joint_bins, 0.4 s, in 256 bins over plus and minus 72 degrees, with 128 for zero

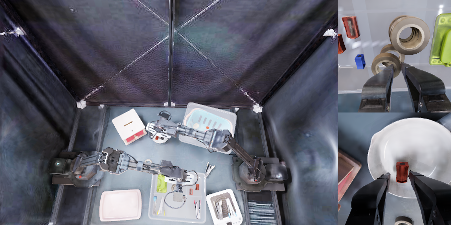R joints -22 45 -31 0 67 87, 206 75 28, 6 13 -99, -31 -94 -15, 28. L joints -6 39 -24 0 73 85, -51 -62 52, 0 -3 -100, 4 100 -3, 11. Camera -222 1 1250, 44 0 -90, 2 -100 1

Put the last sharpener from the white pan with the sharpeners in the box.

128 128 128 128 127 128 0 128 128 128 128 129 128 97
